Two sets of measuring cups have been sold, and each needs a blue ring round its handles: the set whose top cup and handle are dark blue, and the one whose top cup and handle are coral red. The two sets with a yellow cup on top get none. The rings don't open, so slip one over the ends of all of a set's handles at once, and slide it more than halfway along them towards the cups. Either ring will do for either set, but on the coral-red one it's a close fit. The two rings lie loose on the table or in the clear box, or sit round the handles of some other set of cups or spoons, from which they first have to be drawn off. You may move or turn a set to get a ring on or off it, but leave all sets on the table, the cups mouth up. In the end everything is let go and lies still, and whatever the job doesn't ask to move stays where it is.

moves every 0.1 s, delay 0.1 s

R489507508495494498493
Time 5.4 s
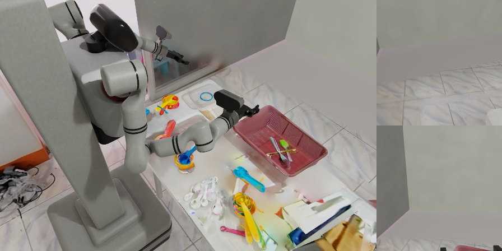C547 R563680444558526577580499440064e463673377 L498713569571558539547501412063e394672508

R478514516490489495493
R473518519487486494490
R474518518488486494493e505493479
R474518518488486494490e507491477
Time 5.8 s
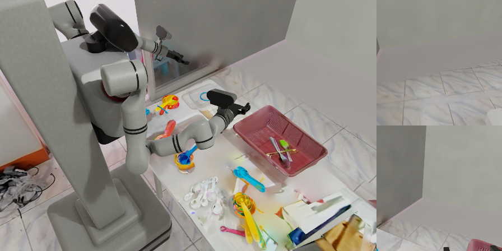C547 R554686451547533582588487454054e464672375 L498713569571558539547501412063e394672508

R476517515488486493493
R476517516489485493490
R474517518490485494493
R474518518491484494489
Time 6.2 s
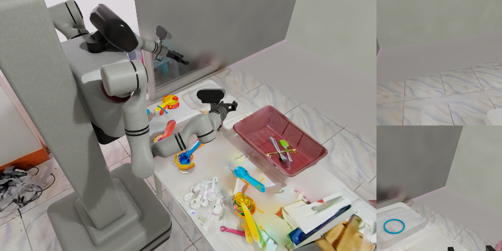C547 R542694459532544584594471480041e468670369 L498713569571558539547501412063e394672508

R474517519491484493492e515495493
R475517519492484493490e517494494
R476516517492483492493
R476517517493483494490
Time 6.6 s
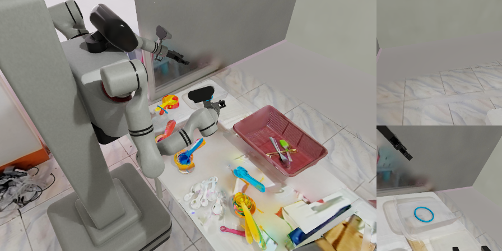C547 R532700466518550585592462503030e473669368 L498713569571558539547501412063e394672508

R474517518494483494493
R474517519495483494493
R474517519495483494495
R477515517495484494500
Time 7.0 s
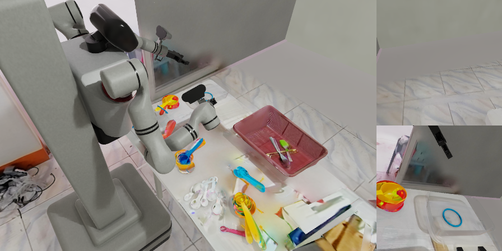C547 R521707474502556583584455529020e479668371 L498713569571558539547501412063e394672508

R481513514497486495500
R485511511498489496500
R491506506498494498500
R492504505499495499500
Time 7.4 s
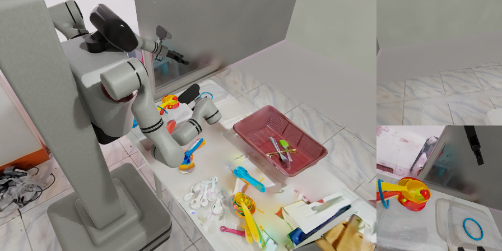C547 R514712479492560580575451545019e484668375 L498713569571558539547501412063e394672508

R491505506499494498500
R491506506499494498500
R493504505499495499500
R493504504499496499500
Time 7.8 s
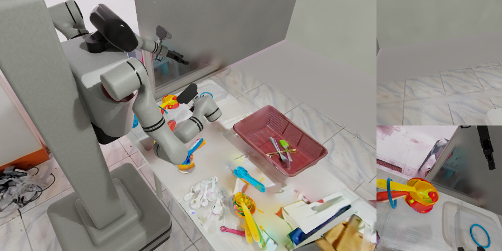C547 R511714481487561578570450551019e486668377 L498713569571558539547501412063e394672508

R493503505500496499500
R494504504499496499500
R494503504499496499500
R496502503500497499500
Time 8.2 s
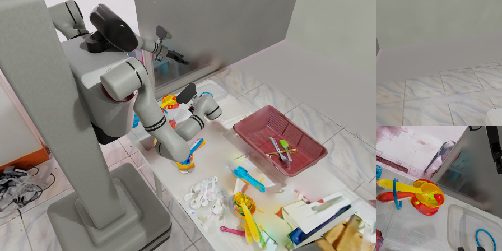C547 R509715483484562577566449555019e487668378 L498713569571558539547501412063e394672508

R498502501
hold
hold
hold
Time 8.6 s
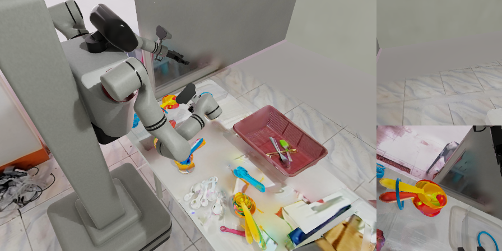C547 R508716484483562576565449556019e487668379 L498713569571558539547501412063e394672508

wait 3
R487507500499499499500
R474515501498499498500
R477513501498499499500
R479512501498499499500
R475515502498499498500
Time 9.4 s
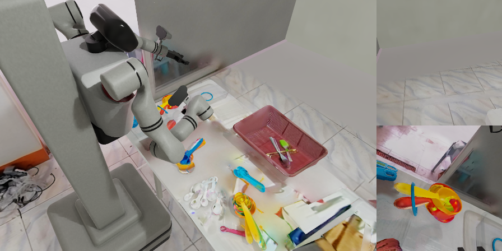C547 R499721484483565574563449559019e482670379 L498713569571558539547501412063e394672508

R478513501e494501495
R479512501498499499500e496500494
R477516500497499497500
R479512501498499498500
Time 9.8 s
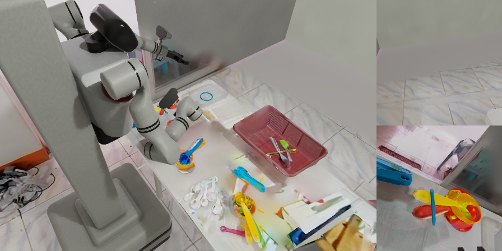C547 R489727484483567572561450562019e478671377 L498713569571558539547501412063e394672508

R481510502499499499500e495501498
R482511502499499499500e499500498
R483512500498499498500
R491509500
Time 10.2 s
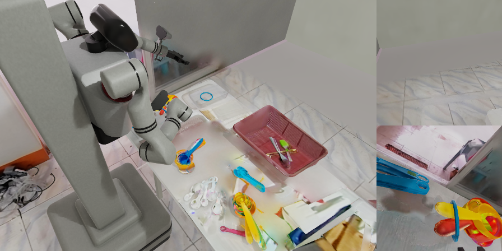C547 R480732485482569570559450564019e475672377 L498713569571558539547501412063e394672508

R493506504e505499501
R496507506e511498502
R498508504
R499507504499499499500
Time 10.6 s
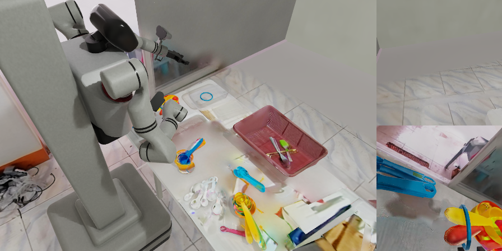C547 R477736487483570570558450564019e475672378 L498713569571558539547501412063e394672508

R498505504
R498504505
R499505505e511498502
R499504506e514497502
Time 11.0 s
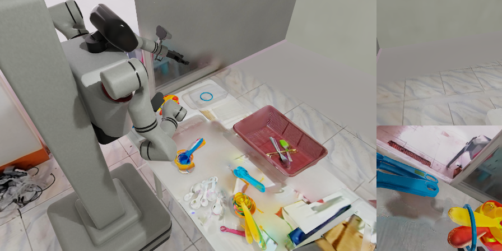C547 R476737488482570569558451565019e476672380 L498713569571558539547501412063e394672508

R502503502
R502501500500500499482
R502501499500500500482
R501500499500500500492
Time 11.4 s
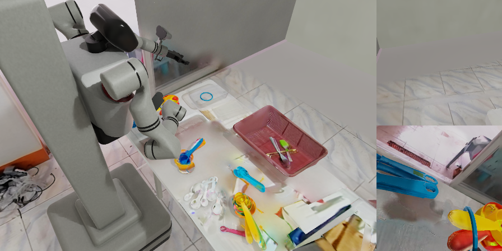C547 R476738490482570569558450565005e480671381 L498713569571558539547501412063e394672508

R501501499
R501500499
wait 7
R501498500495496504496
R502495500490492509496
R503493501489490510496
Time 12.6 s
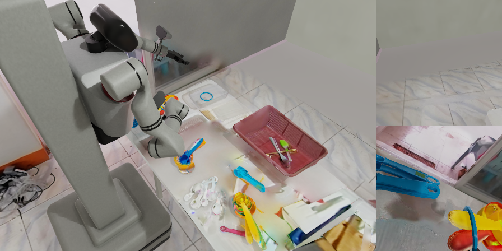C547 R476738489477572565558457569005e484670383 L498713569571558539547501412063e394672508

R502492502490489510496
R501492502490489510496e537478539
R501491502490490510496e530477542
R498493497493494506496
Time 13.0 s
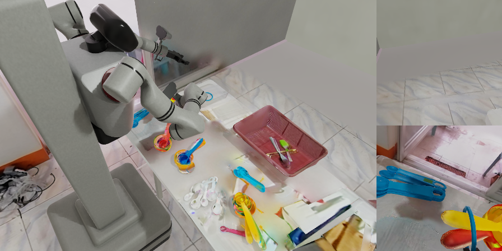C547 R477736489457576548551477583003e499664396 L498713569571558539547501412063e394672508

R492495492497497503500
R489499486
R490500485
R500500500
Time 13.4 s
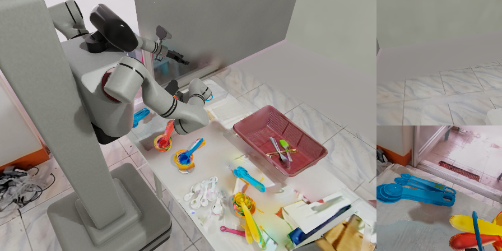C547 R474734485452576543548483586000e502661399 L498713569571558539547501412063e394672508

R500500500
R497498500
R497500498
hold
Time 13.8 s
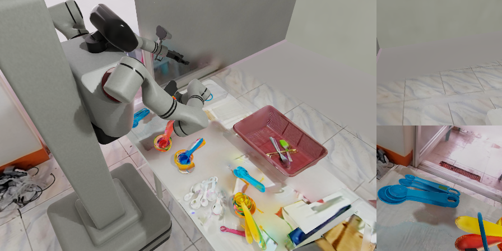C547 R473734484452577542548483586000e501661397 L498713569571558539547501412063e394672508

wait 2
R506497499502499493514
R511495499505499485508
R512496499506499482508
R511498500505498482500
